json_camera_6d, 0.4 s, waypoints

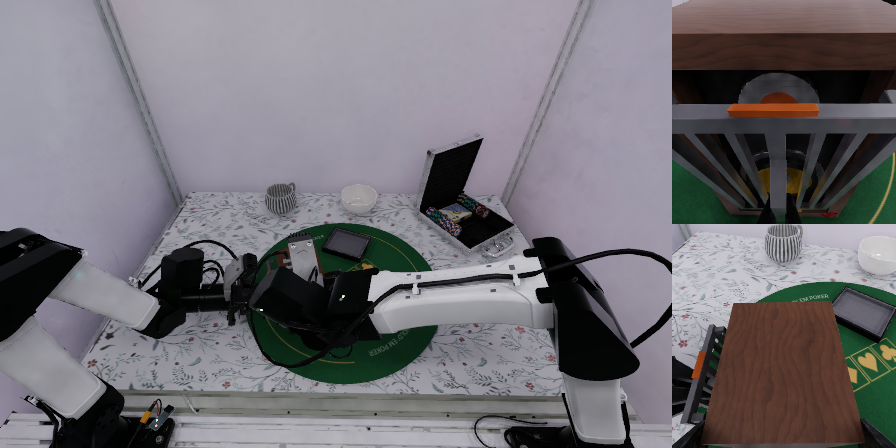R -62 116 614, -22 -16 96, 97 -17 19, 86. L -143 157 692, 92 5 39, 28 62 -73, 5. Camera 655, 0 -76 -65
{"right": {"position": [-0.062, 0.116, 0.614], "rotation": [-0.132, -0.973, -0.189, 0.966, -0.169, 0.194], "gripper": 0.086}, "left": {"position": [-0.143, 0.157, 0.692], "rotation": [0.282, -0.781, -0.558, 0.276, 0.623, -0.732], "gripper": 0.005}}

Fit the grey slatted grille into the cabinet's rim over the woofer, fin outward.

{"right": {"position": [-0.063, 0.116, 0.614], "rotation": [-0.133, -0.973, -0.190, 0.966, -0.170, 0.194], "gripper": 0.072}, "left": {"position": [-0.143, 0.163, 0.697], "rotation": [0.313, -0.788, -0.530, 0.267, 0.609, -0.747], "gripper": 0.000}}
